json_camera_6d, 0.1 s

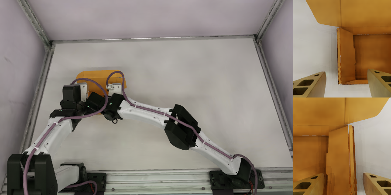R -129 27 1012, 0 -16 99, 100 -4 -1, 44. L -260 27 973, 1 -17 99, 100 -5 -2, 47. Camera 943, -3 -48 -87
{"right": {"position": [-0.129, 0.027, 1.012], "rotation": [-0.042, -0.986, -0.160, 0.999, -0.041, -0.011], "gripper": 0.044}, "left": {"position": [-0.260, 0.027, 0.973], "rotation": [-0.050, -0.984, -0.169, 0.999, -0.048, -0.019], "gripper": 0.047}}

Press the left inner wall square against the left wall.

{"right": {"position": [-0.129, 0.023, 1.025], "rotation": [-0.036, -0.986, -0.161, 0.999, -0.037, 0.004], "gripper": 0.045}, "left": {"position": [-0.260, 0.027, 0.973], "rotation": [-0.050, -0.984, -0.169, 0.999, -0.048, -0.019], "gripper": 0.047}}
